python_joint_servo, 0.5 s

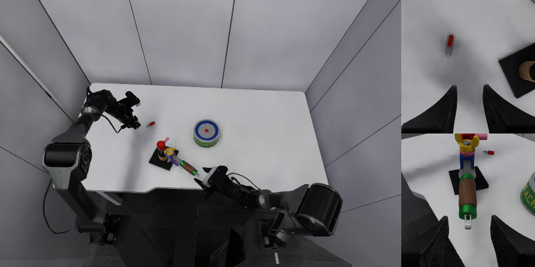R joints 56 86 -15 1 -37 -1, 190 -38 113, 50 70 -50, 82 -58 1, 46. L joints 1 107 -82 -18 59 53, 407 254 138, 16 -26 -95, -70 -71 7, 27. Camera -89 -22 936, 50 -1 -87, 2 -100 2
right.servo_j([0.971, 1.502, -0.255, 0.023, -0.643, -0.015])
right.gripper.move(0.046)
left.servo_j([0.024, 1.864, -1.433, -0.322, 1.036, 0.929])
left.gripper.move(0.027)

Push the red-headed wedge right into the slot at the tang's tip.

right.servo_j([0.974, 1.483, -0.238, 0.029, -0.621, -0.020])
right.gripper.move(0.047)
left.servo_j([-0.029, 2.099, -1.644, -0.227, 1.042, 0.972])
left.gripper.move(0.026)
